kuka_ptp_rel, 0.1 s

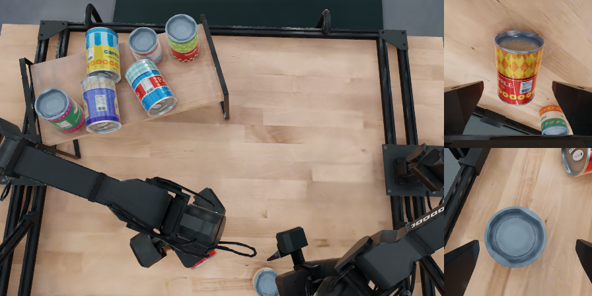R joints 43 99 56 -14 16 21, -244 -131 87, -16 57 -81, 96 29 1, 78. L joints -17 114 88 -52 9 35, -158 65 98, -21 -14 -97, 59 -81 -1, 79. Camera -154 -8 846, 24 0 -97, 3 -100 0

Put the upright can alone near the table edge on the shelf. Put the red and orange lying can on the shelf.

R: PTP_REL {A1 0.45, A2 0.25, A3 0.15, A4 -0.19, A5 0.05, A6 0.10}
R: GRIP(79.8)
L: PTP_REL {A1 -0.15, A2 0.18, A3 -0.20, A4 0.44, A5 0.34, A6 0.63}
L: GRIP(79.5)
